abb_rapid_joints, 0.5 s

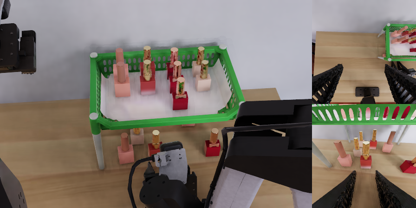R joints 67 107 22 54 54 27, 257 13 39, 95 14 -29, 14 -99 -1, 44. L joints 12 78 99 -83 7 9, 283 273 300, 47 -1 -88, 1 -100 2, 94. Camera -250 64 742, 70 -6 -71, -8 -100 0
T_ROB_R: MoveAbsJ [66.8,106.8,21.9,54.0,53.8,27.3], vmax, fine, tool0;
T_ROB_R: g_MoveTo 43.9;
T_ROB_L: MoveAbsJ [12.1,77.9,98.9,-83.0,6.9,9.4], vmax, fine, tool0;
T_ROB_L: g_MoveTo 94.0;

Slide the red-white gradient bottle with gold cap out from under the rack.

T_ROB_R: MoveAbsJ [64.2,110.6,23.5,57.3,50.8,25.5], vmax, fine, tool0;
T_ROB_R: g_MoveTo 44.5;
